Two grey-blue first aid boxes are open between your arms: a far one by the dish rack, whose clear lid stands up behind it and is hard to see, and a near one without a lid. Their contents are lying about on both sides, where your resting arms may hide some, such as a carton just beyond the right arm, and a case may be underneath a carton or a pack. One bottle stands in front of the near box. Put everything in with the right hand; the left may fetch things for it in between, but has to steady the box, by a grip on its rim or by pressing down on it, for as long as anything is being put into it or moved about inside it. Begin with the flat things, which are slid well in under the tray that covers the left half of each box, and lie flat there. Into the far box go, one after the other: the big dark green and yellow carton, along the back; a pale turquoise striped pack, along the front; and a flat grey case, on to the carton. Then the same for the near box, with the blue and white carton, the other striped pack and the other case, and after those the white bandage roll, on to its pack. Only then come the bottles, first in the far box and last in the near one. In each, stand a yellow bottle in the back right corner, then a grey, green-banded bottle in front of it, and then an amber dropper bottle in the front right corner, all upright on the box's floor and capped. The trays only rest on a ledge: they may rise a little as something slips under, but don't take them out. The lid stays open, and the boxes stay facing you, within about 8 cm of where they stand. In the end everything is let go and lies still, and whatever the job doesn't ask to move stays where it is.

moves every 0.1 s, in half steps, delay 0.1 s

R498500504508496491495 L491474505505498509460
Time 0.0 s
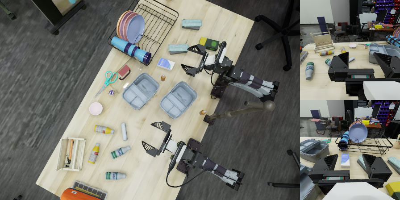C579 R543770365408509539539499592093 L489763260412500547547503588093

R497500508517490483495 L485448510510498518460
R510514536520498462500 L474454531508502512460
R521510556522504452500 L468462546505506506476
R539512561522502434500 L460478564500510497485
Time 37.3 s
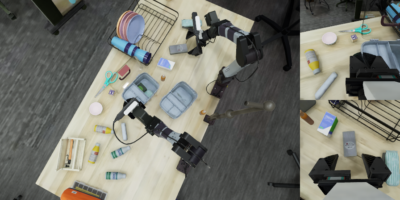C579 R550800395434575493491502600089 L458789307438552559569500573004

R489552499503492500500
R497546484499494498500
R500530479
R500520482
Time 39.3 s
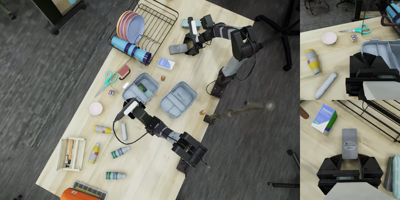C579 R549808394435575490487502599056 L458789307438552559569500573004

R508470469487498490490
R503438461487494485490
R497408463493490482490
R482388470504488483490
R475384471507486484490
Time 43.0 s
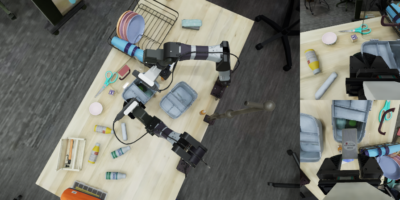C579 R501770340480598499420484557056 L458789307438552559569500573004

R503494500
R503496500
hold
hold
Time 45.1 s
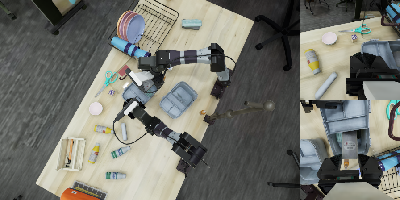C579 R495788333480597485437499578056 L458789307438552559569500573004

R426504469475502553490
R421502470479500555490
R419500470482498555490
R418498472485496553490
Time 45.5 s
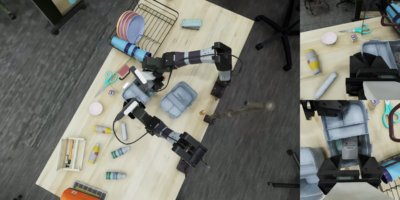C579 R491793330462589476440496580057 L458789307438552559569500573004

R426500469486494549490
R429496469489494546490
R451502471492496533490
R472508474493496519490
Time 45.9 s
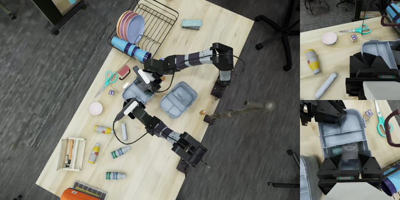C579 R485796328447580472441489580057 L458789307438552559569500573004

R482504476495494512490
R485502479495494507490
R487500479495494507490
R487500479497494505490
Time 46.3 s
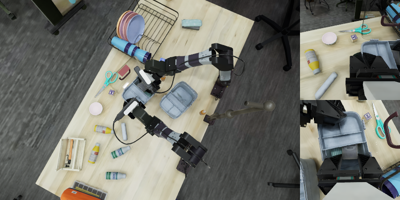C579 R483797327444578472442487580057 L458789307438552559569500573004

R487500479497494505490
R487500479497494505490
R489502484497496505490
R492504488
R495508494
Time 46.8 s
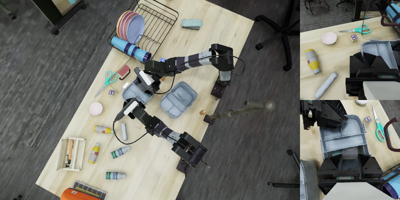C579 R482796325442576470441486579056 L458789307438552559569500573004

R499510498
R500508500
R501506502
R503504503
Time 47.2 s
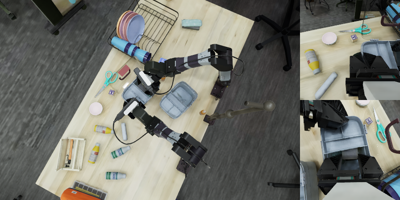C579 R481797324442575469440486579056 L458789307438552559569500573004

R503504503
R503504503
R503502503
R503502503
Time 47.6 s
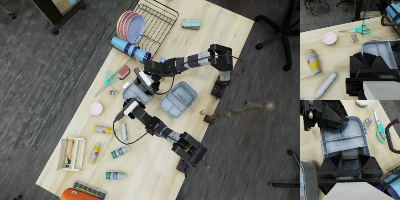C579 R481797324442575469440486579056 L458789307438552559569500573004

hold
R503502503
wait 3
R501502502500500497514
R503502503500500497505
hold
R506506495
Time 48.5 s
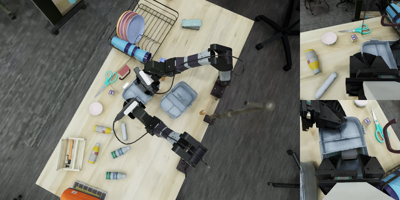C579 R481796325441575470441486579063 L458789307438552559569500573004

R502502496
R502502496
R502502496
R502502496
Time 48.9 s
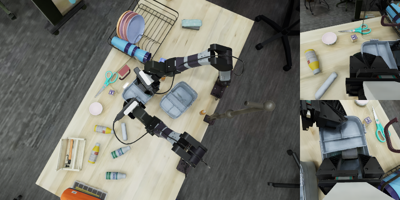C579 R481797325442576470441486579061 L458789307438552559569500573004

R502502496
R523502499500500487500
R544502502500500476500
R574486510502502459500
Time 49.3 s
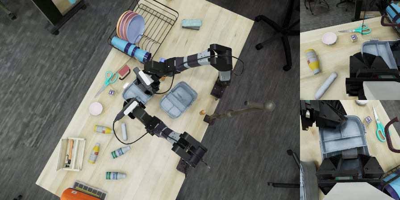C579 R482797325443577470441487579061 L458789307438552559569500573004

R604474514502504443500
R602450515503506442500
R592432519504508449500
R557434517504506471500
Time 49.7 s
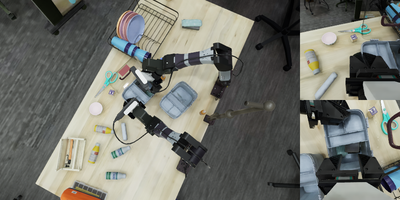C579 R489792326460587471440499580060 L458789307438552559569500572004

R521440519505506490500
R506462519504506499500
R498474520505506503500
R496480520507504505500
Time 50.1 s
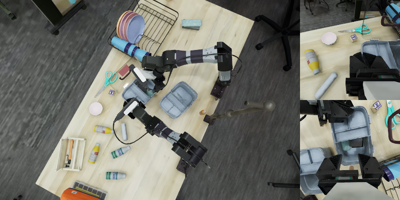C579 R494785326469590471441506580060 L458789307438552559569500572004

R491482521505504506500
R488480520507504508500
R486480520506504510500
R487482516505504509500
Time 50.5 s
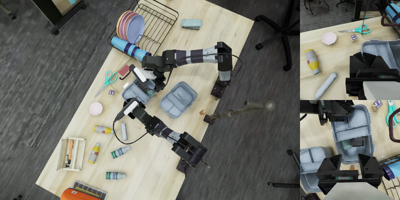C579 R494785326469591472441505581060 L458789307438552559569500572004

R489484512504502507500
R491484508504502507500
R491484505501502507500
R494484502501500507500
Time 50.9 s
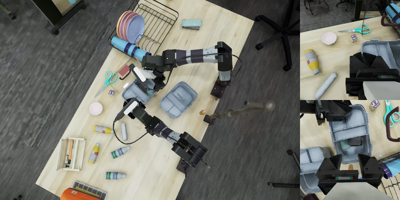C579 R493784328468591474442503581060 L458789307438552559569500572004

R496490501
hold
R502504499
R503506497
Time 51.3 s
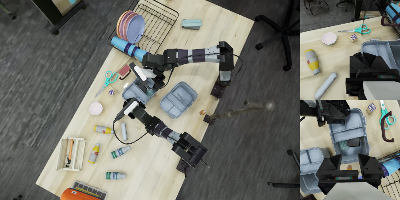C579 R492782328465590474442501581060 L458789307438552559569500572004

R503506497
R503506497
R503506497
R503506497
R503506497
R502506499
R503506500
R506496510500512500527 L500500500500500500527
R513488521500522503527 L502500499500500500527
R529474546501542510514 L507498499499502496519
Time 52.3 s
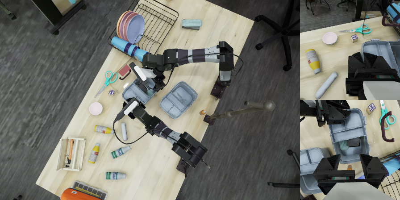C579 R493782328465590474443501582080 L457790306436552557567501574020

R541458570500556518500 L520496504497506490500
R562458594501572526500 L522472505498508489500
R574466608500580531500 L518444506499508490500
R588490612498582531500 L524422503503506495500
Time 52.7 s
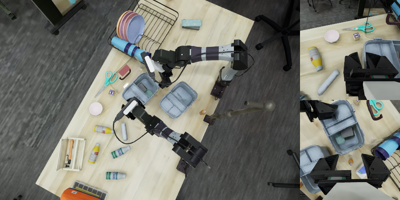C579 R503779338454587485466499594087 L457790305437555554566502575030

R590506615498584531500 L529410507507506499500
R581518604498576531500 L563430496507504499500
R572526594499568530500 L590454489506502495500
R552526576501556528500 L630486476501500492500
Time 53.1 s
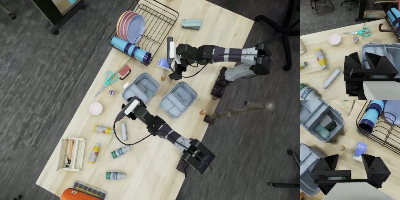C579 R522782354442581505506498600087 L460778304435553554565503576030

R537526565501546526500 L652516459497498487500
R523524546502532517500 L660530450495496488500
R516524531501522510500 L655530444498494491500
R503510519501512507500 L639524450500496494500
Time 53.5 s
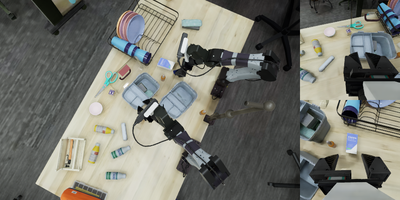C579 R531789361438577516527501596087 L484776299435554554566504575030

R499502514502508506500 L624522454502496496500
R493494514504506507500 L599520462502498496500
R493492511504506505500 L584524465502498496500
R495496510504504505500 L561522476500500494500
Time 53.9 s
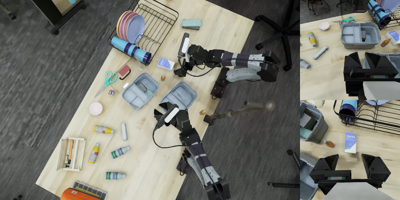C579 R532790362437576517529502596087 L504776296436550558568503573030

R496496511503504503500 L549518490500506494500
R497496508 L530516495500504494500
R498498507 L518516493499504496500
L512518492498502494500
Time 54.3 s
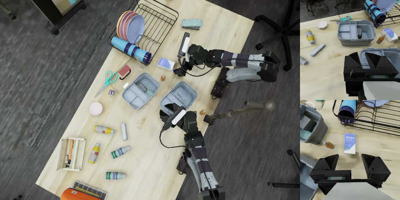C579 R532790363436575519530501595087 L511776295436549559569503572030

L510516494498504494500
L512514495499504493500
L513514497499504493500
L511514498499504493500
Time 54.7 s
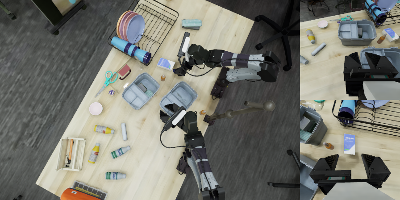C579 R531789363436574520531501595087 L511777294436549559568503573030

L511512501498506494500
R502504499 L510510502499506496500
R502504499 L505504503
hold
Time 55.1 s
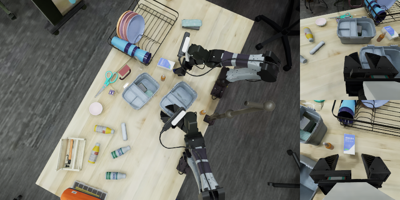C579 R531790363436575520531501595087 L512779294438551559570501571030

hold
hold
hold
hold
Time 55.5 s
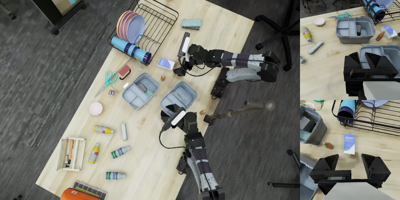C579 R532790363436575520531501595087 L513779294439552560571501571030

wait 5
R485500505502504506500 L498500510507500502500
R471500512503506510500 L496502520514500504500
R459516517505510512500 L495528515511500504500
R451528516505510515500 L494548508507498502500
R457544508503506510500 L497550500500500500500
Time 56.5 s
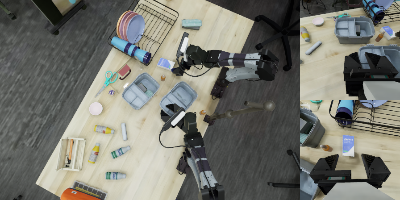C579 R529793365436574522533501594087 L512783295439550561571499571030

R467550505502504506500 L498542494496500501500
R482538500501502504500 L499516498
R493530498501502502500 L497504500
R494510500 L496498501
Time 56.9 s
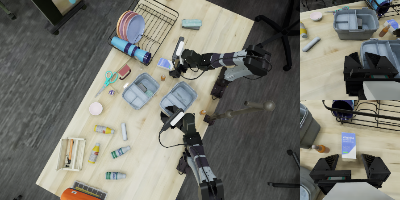C579 R527805365438576522535501594087 L513790294439552560571501571030

R492498499
R492494499
R493494498 L496502498
R496496498 L497504497
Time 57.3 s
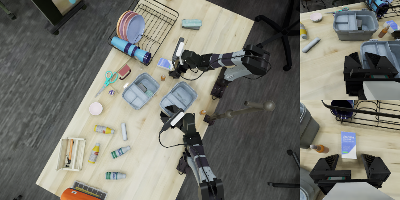C579 R527805365438575523535501594087 L513789294439551561571501570030

R496496498 L497504497
R497498500
hold
hold
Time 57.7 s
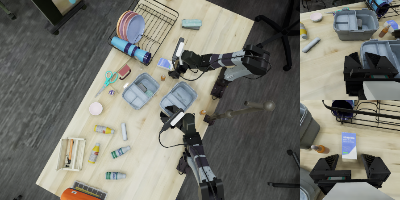C579 R526805365437575523535501594087 L512789294439551560571501571030

hold
hold
R499500498499500498460 L500500500500498500470
R499500498499500498460 L500500500500498500470
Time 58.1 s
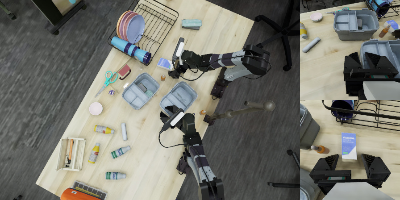C579 R526805365437574523536501593078 L512789294439551560571501571021

R499500498499500498460 L500500500500498500489
R500500500500500500460
R500500500500498500460
R500500500500498500460
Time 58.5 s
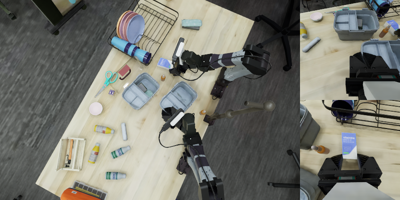C579 R526805365437574523536501593051 L512790294439551560571501571004

hold
R521498490497496487490
R540494482494494474490 L496498498
R550456473494486468490 L496498498
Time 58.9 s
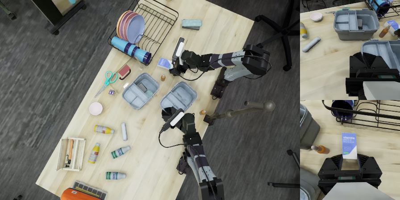C579 R527804364440577522535500594051 L512790294439551560571501571004

R554420467497478466490 L496498498
R550382457501466467490
R551364449504456468490 L497496500
R571372429506440458490
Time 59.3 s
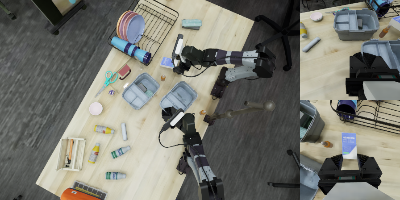C579 R530786361446583518525495597051 L512790294439551560570501571004

R590388415507428449490
R601410403510416444490
R606426399512410443490
R603460396513406441490
